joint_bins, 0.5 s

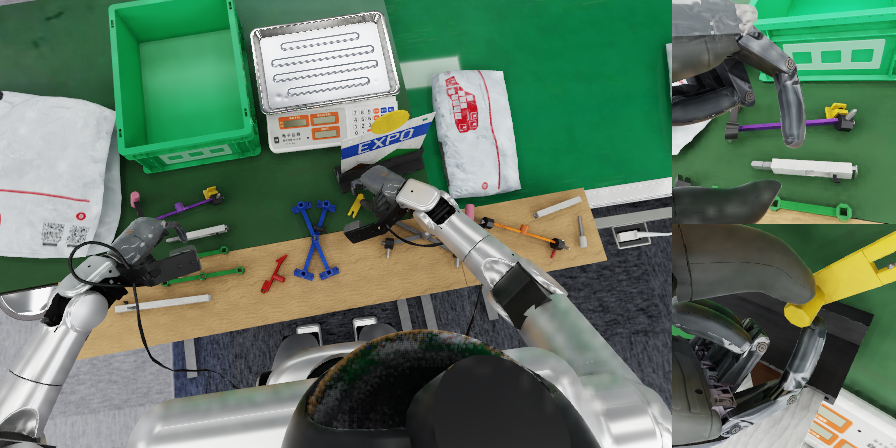R joints -36 -9 48 -55 66 10 -16, 424 -81 45, 6 15 -99, 89 44 12, 12, tips 63 144 96, 66 139 130, 26 100 80, 23 99 84, 8 124 87. L joints -7 52 -23 -108 -13 -23 5, 329 296 187, 0 -42 -91, -98 16 -8, 21, tips 39 -134 109, 22 -135 145, -11 -109 87, -17 -111 85, -26 -133 88. Camera 155 10 1008, 22 -3 -98, -13 -99 0

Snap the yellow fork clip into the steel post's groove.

129 129 128 121 128 134 132 0 128 128 128 128 128 128 128 128 128 128 128 128 128 128 128 128 124 125 127 125 129 131 58 128 128 128 128 128 128 128 128 128 128 128 128 128 128 128
